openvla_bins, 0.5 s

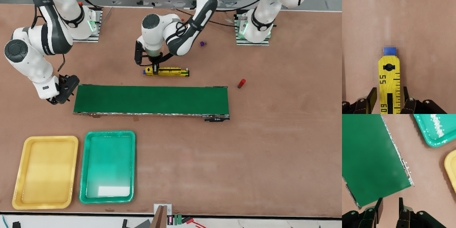R -472 -82 944, -1 32 95, -44 85 -29, 30. L -79 -247 1125, -1 32 95, 0 -95 32, 47. Camera 1036, 1 -32 -95

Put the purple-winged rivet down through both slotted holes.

156 111 135 133 147 152 134 128 123 112 128 128 128 135
